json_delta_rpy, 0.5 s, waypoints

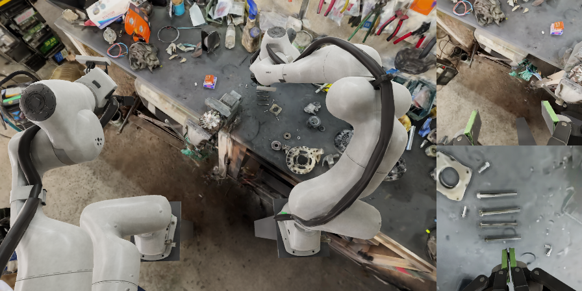R 626 -198 44, -1 -1 -100, 3 100 -1, 5. L 354 354 401, 50 -1 -87, -2 -100 0, 87. Camera -45 32 1088, 33 0 -94, -3 -100 -1

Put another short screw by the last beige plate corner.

{"right": {"position": {"x": -77.3, "y": -82.4, "z": 1.6}, "rotation": {"roll": 0.3, "pitch": -0.2, "yaw": -9.1}, "grip": 0.00}}
